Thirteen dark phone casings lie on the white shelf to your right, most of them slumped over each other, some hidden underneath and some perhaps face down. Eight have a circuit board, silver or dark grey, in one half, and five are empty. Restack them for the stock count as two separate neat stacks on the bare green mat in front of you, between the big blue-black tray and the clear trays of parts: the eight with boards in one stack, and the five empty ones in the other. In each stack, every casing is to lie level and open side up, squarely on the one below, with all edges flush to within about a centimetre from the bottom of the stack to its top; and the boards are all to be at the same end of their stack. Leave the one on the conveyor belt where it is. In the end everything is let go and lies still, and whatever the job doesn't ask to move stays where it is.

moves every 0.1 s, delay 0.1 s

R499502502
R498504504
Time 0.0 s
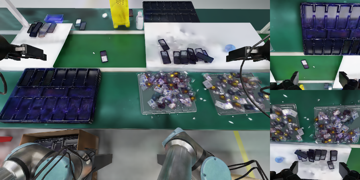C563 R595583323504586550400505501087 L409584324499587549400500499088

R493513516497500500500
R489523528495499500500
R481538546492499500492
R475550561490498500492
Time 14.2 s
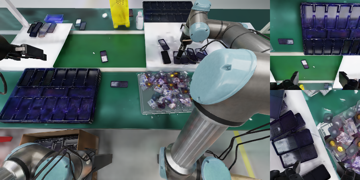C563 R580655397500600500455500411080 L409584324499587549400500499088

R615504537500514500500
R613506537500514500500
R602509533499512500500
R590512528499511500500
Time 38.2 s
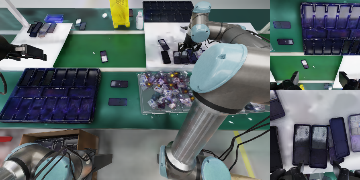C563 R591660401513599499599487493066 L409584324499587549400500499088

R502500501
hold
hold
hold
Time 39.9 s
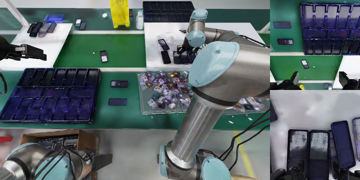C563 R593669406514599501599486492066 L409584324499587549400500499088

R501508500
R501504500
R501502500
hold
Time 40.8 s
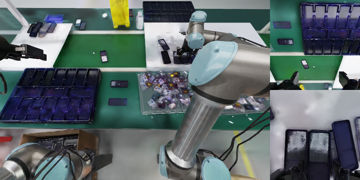C563 R594672406514599501599486492066 L409584324499587549400500499088

hold
R499496500500500500460
R499493500500500500460
R499480500500500500460
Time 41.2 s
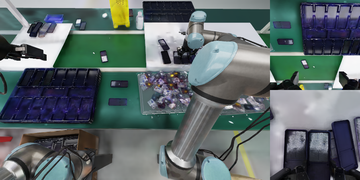C563 R594672406515599501599485492052 L409584324499587549400500499088

R499468500
R494459499501498501490
R488455496500496501490
R469463489499488501490
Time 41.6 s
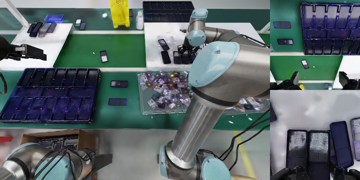C563 R594667406515599501599485492052 L409584324499587549400500499088

R452472482498481502490
R430482473497472502490
R413490465496466503490
R402494459495461503490
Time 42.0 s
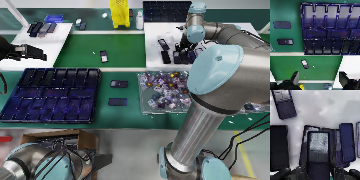C563 R583660402514599501599486506052 L409584324499587549400500499088

R395497456495458503490
R391497455495457504490
R390498455495456504490
R389498454496456504490
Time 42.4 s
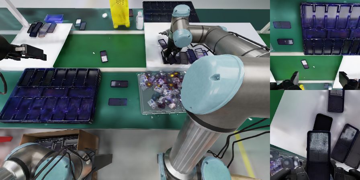C563 R559659392511599501591490539052 L409584324499587549400500499087

R389498454496455504490
R388498453496455504490
R388498453497455504490
R388498453497455504490
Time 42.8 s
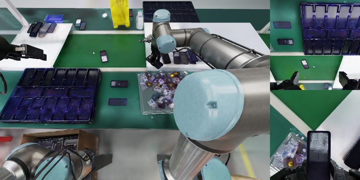C563 R532659381507600501571494570052 L409584324499587549400500499087

R388498453498455504490
R389501453498455504490
R389503453498456504490
R397513457499459504490
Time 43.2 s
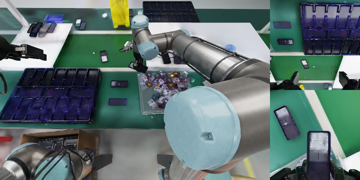C563 R505659370504600500540498591052 L409584324499587549400500499087

R404522461499462503490
R425536469499470503490
R443547477500477502490
R463554485500485501490
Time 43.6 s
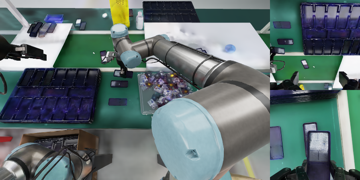C563 R483664360501600500510500600052 L409584324499587549400500499087

R479558491500491501490
R489552495500496501490
R494545497
R497534499
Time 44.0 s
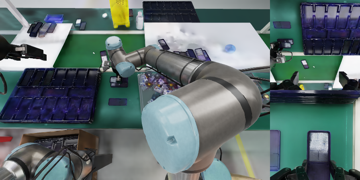C563 R476677358500600500500500600052 L409584324499587549400500499087

R498525499
R499517499
R500511500
R500506500
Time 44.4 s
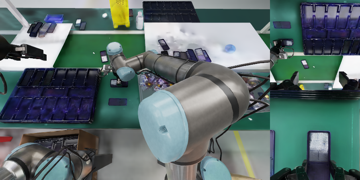C563 R475684357500600500500500600052 L409584324499587549400500499087

R500503500
hold
hold
hold
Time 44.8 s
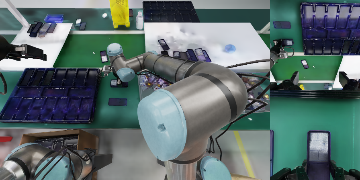C563 R475685357500600500500500600052 L409584324499587549400500499087

hold
R500500500500500500528
R500499500500500500528
R500497500500500500528
R500495500500500500528
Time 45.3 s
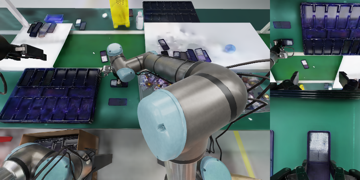C563 R475685357500600500500500600055 L409584324499587549400500499087

R500483500500500500522
R500470500500500500508
R500450501
R500435501
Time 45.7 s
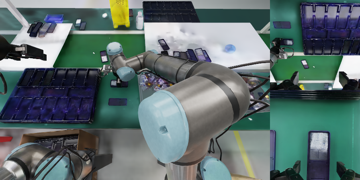C563 R475682357500600500500500600080 L409584324499587549400500499087

R508428505500504500500
R516424509500508500500
R536435519500517500500
R554447528500526500500
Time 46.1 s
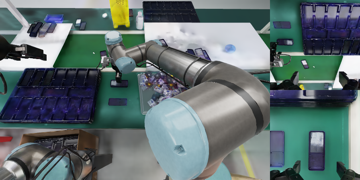C563 R477667358500600500503500600080 L409584324499587549400500499087

R574463538500536500500
R588477545500543500500
R597486550500547500500
R603492552500550500500
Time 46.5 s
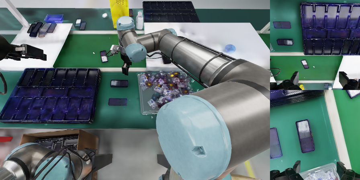C563 R493657367500600500529500596080 L409584324499587549400500499087

R605496553500551500500
R607497553500551500500
R607498554501552500500
R608500554500552500500
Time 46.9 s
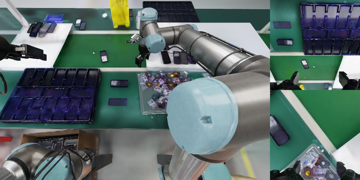C563 R518655380500600500566500575080 L409584324499587549400500499087

R606506553500551500500
R604510552500550500500
R591515546500544500500
R579518539500538499500
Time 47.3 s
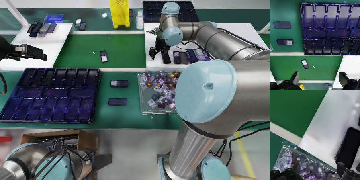C563 R543657393500600500591500541080 L409584324499587549400500499087

R557515528500527499500
R539512520500518499500
R523507512500511500500
R513504507500506500500
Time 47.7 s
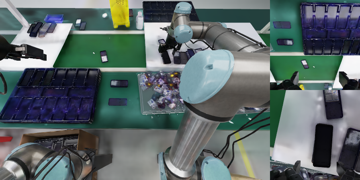C563 R558660400500600500599500517080 L409584324499587549400500499087

R506502504500503500500
R503500502
hold
hold
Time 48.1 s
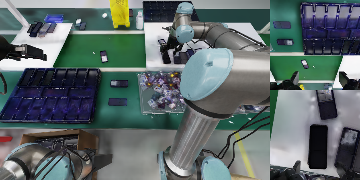C563 R560661402500600500599500513080 L409584324499587549400500499087

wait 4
R500502501
R499503503
R499509509
R498515515
R497523520
R496530523
R496531520
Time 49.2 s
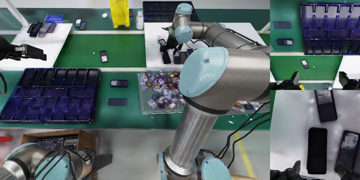C563 R560664405500600499599500513080 L409584324499587549400500499087

R497531516
R498524510
R498517506
R498511503
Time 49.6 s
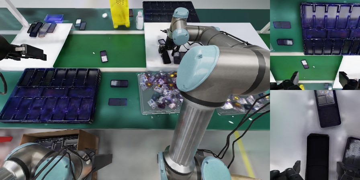C563 R560671409500600499599500513080 L409584324499587549400500499087

R498506502
R499503501
R499502500
hold
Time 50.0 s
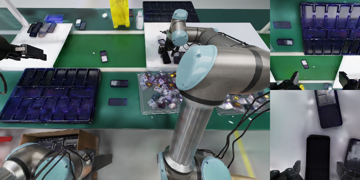C563 R560673409500600500599500513080 L409584324499587549400500499087

hold
hold
R499501500500500500460
R499502500500500500460
R500501500500500500460
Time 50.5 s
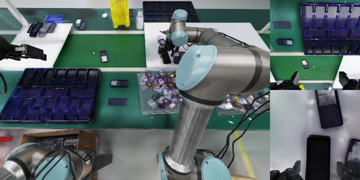C563 R560674409500600500599500513079 L409584324499587549400500499087

hold
R500500500500500500460
R500500500500500500460
R500495500500500500460
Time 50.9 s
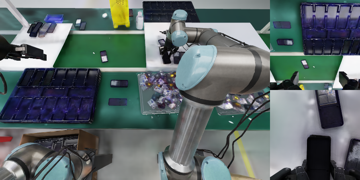C563 R559674409500600500599500513052 L409584324499587549400500499087

R500490500500500500460
R500477500
R500463500
R495455496501503500490
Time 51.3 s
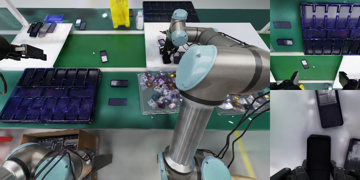C563 R559672409500600499599500513052 L409584324499587549400500499087

R490453490501505500490
R475462475501514500490
R461472462500522500490
R444482445500531500490
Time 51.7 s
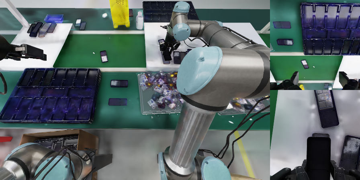C563 R557662407500600500600500508052 L409584324499587549400500499087

R432490433500538500490
R424494425500542500490
R419496420500545500490
R417497417500546500490
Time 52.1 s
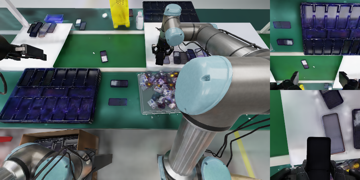C563 R542660392500600499598500479052 L409584324499587549400500499087

R416498416501547500490
R415498415501547500490
R415498415501548500490
R415498415500548500490
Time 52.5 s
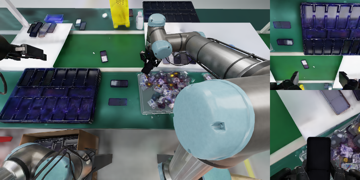C563 R521659372500600499583500444052 L409584324499587549400500499087

R416498415500548500490
R416499415500548500490
R416499415500547500490
R417505416501547500490
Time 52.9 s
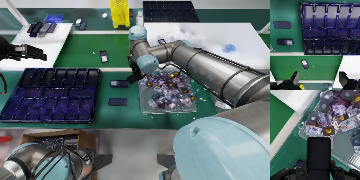C563 R501659352500600499554499416052 L409584324499587549400500499087

R418511418501546500490
R428525428501540500490
R438537437500535500490
R455550454500525500490
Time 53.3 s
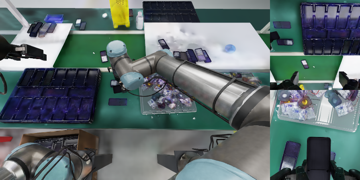C563 R481662332500600500519500402052 L409584324499587549400500499087

R470559469500517500490
R483558481500510500490
R491556490500505500490
R496545495
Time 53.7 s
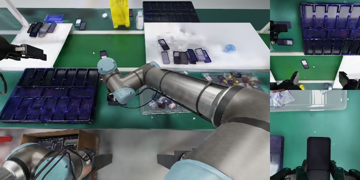C563 R473675323500600500502500400052 L409584324499587549400500499087

R498536498
R499526499
R499519500
R500512500
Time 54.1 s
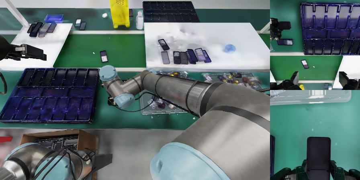C563 R472685323500600500501500400052 L409584324499587549400500499087

R500507500
R500504500
hold
hold
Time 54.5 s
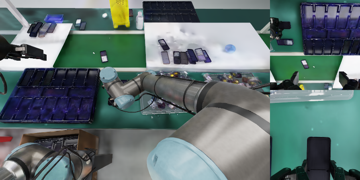C563 R472687322500600500501500400052 L409584324499587549400500499087

hold
hold
hold
R500499500500501500514
R500499500500501500514
